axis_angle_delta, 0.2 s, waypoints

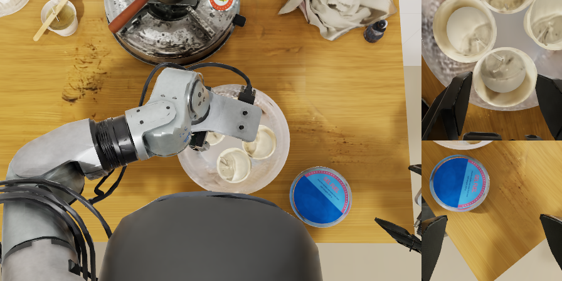R 148 -245 128, 37 56 -74, 83 -56 0, 82. L 247 23 58, -5 -21 -98, -97 22 1, 55. Camera 105 13 774, 17 1 -99, 4 -100 0

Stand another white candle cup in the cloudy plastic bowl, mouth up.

right position: 0.0 0.0 0.0; gripper: 8.2
left position: 0.0 0.2 -1.3; rotation: 0.75 -0.21 -0.63 0.3; gripper: 4.4
